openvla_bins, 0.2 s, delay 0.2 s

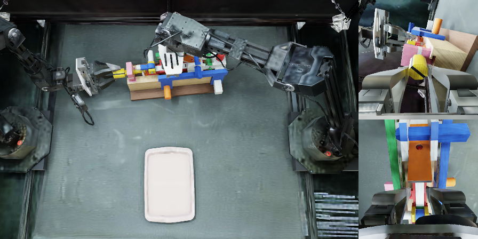R -31 -167 943, -2 24 97, 9 97 -24, 24. L -189 -147 965, 99 -11 4, 1 44 90, 25. Camera 993, 1 -25 -97

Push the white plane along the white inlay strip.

128 128 128 128 128 128 105 128 128 128 128 128 128 0
